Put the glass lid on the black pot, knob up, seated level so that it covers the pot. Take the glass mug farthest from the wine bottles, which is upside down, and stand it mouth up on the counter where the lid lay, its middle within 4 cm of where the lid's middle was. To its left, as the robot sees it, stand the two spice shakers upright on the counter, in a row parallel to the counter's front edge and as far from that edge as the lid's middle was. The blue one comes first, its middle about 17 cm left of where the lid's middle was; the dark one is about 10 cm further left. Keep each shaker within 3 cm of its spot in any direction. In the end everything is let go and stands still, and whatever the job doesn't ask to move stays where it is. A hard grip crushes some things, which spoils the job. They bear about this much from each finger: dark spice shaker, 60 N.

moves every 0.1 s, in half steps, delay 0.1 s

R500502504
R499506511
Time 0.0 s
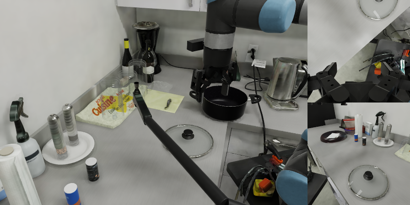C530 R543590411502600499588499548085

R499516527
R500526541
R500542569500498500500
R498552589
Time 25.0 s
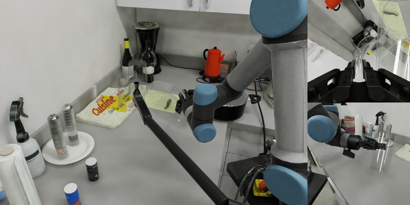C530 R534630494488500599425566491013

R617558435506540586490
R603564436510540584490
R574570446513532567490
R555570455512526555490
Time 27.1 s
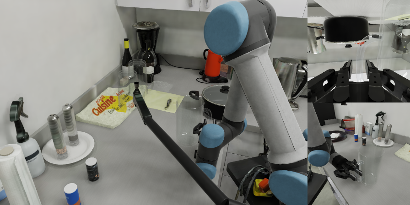C530 R561656478524497597403496524026

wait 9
R500500496
R499502490
R494502474
R488502461
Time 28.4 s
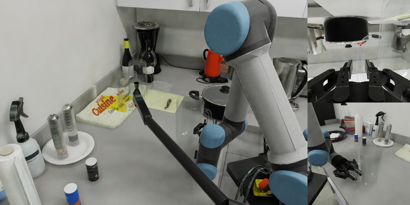C530 R561656477524497597403496524026

R479498440498498496500
R473494430493496492500
R450482421481482473500
R431472419471470458500
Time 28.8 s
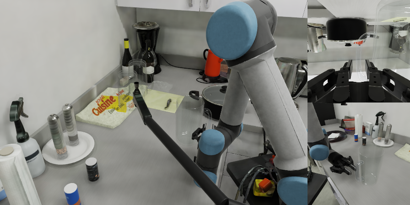C530 R558655466522499597403501522026

R409466430464452434500
R402470442466442423500
R401482460475430410500
R403490468486424411500
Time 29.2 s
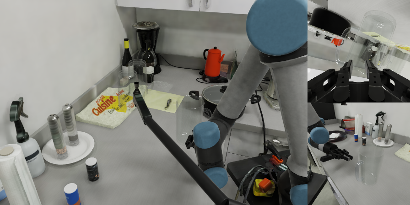C530 R543650454496516599410542490026

R409500478500420410500
R411504482507418410500
R414508486518414411500
R415506484523412414500
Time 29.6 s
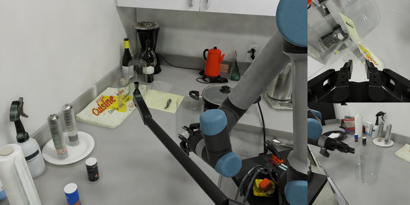C530 R526650450461529587461581456026

R417506485534408420500
R417506485539408423500
R417508485548404428500
R415506484552402433500
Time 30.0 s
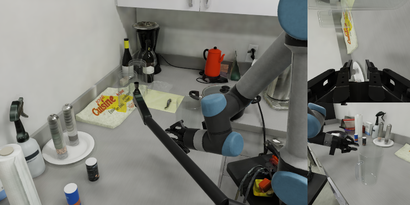C530 R511651447434541563530591472026

R417508485557398440500
R417508485560396447500
R418510486565394454500
R419510484568392458500
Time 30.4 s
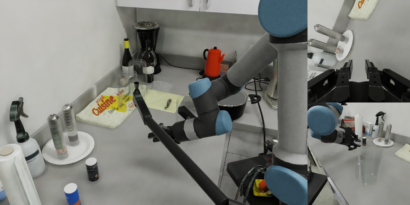C530 R496652444420551532560572535026

R419512484570390466500
R416512482571388471500
R405514474570386482500
R394516468567386487500
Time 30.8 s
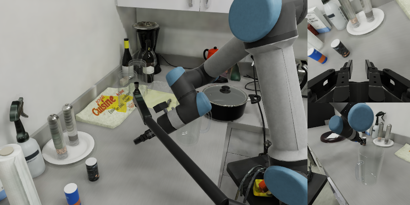C530 R481653441421561501526532591026

R387520456551406495500
R386522449537426496500
R404520450517458498500
R424518459507474499500
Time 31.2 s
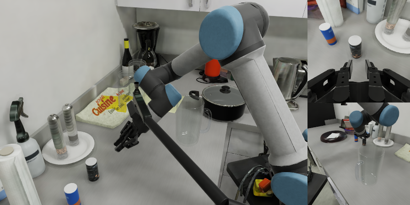C530 R461656434430568478472502596026

R457514474500492500500
R473512482
R491508492
R493508496
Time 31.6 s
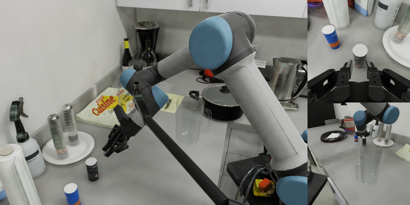C530 R453657429431568475465500594026

R499506497
R499508497
R499506497
R498506499
R498504499
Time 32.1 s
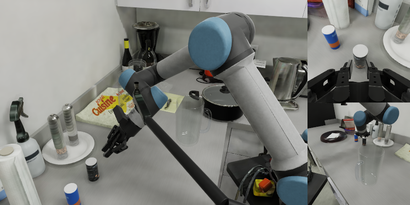C530 R453657429431568475465500594026

hold
hold
hold
hold
R497506498500498500538
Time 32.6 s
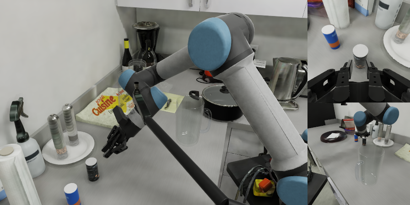C530 R453658429432568474465500594026

R492510498500498500538
R476526493500500500537
R464538491500500500524
R451552486500500500511
